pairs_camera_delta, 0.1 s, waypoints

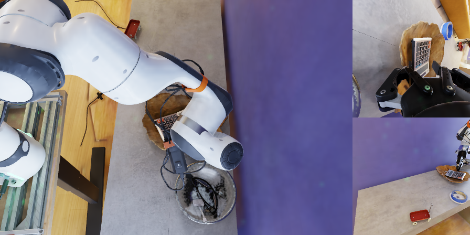R 16 46 947, -34 -13 93, -23 -95 -22, 60. Camera 937, 0 -45 -89

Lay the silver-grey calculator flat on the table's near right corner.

position x=-6 y=+1 z=+16 rotation rx=-0.4 ry=+0.5 rz=-0.2 grip=+1
